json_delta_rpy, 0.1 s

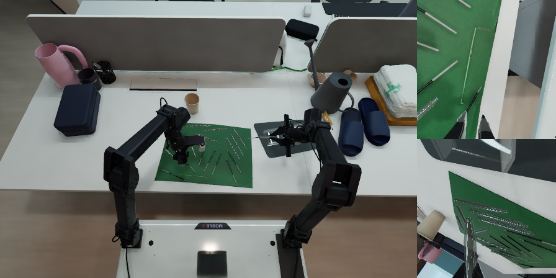R 388 -256 116, 34 64 -69, -88 -4 -47, 8. L 276 106 113, -32 -24 -92, -93 -9 35, 13. Camera -102 11 958, 49 0 -87, 0 -100 0

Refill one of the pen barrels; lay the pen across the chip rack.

{"right": {"position": {"x": 7.1, "y": -11.2, "z": -1.1}, "rotation": {"roll": 1.4, "pitch": 1.1, "yaw": 2.3}, "grip": 0.00}, "left": {"position": {"x": -1.0, "y": 11.7, "z": -4.9}, "rotation": {"roll": -0.1, "pitch": -1.2, "yaw": -1.9}}}
